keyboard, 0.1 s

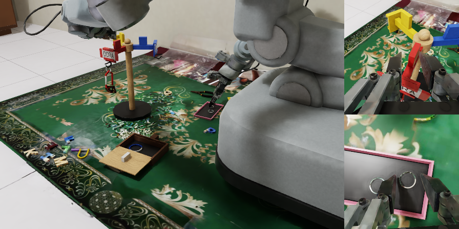R 173 675 1348, -41 90 12, 27 0 96, 36. L -229 338 1227, 13 49 86, 99 -2 -14, 24. Camera 696, 0 48 88, 100 1 0

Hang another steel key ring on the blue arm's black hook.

R> f2 s1 x1 L> d1 f5 s14 k2 q4 l1 x3
